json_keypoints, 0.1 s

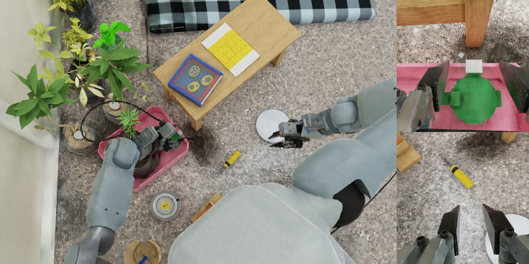R 160 -355 181, 33 47 -82, 82 -57 -1, 26. L 406 -158 78, -4 -67 -74, -100 6 0, 53. Camera 96 18 1436, 19 -16 -97, -65 -76 0
{"right": {"points": [120.8, -411.7, 279.0, 141.0, -341.9, 180.8, 178.6, -368.3, 180.6]}, "left": {"points": [410.8, -76.6, 166.4, 369.4, -155.3, 77.8, 442.5, -159.8, 77.9]}}

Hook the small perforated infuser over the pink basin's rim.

{"right": {"points": [120.9, -411.6, 279.1, 141.3, -341.8, 180.9, 178.8, -368.2, 180.6]}, "left": {"points": [410.7, -74.9, 177.3, 369.2, -153.5, 88.7, 442.8, -158.0, 88.9]}}
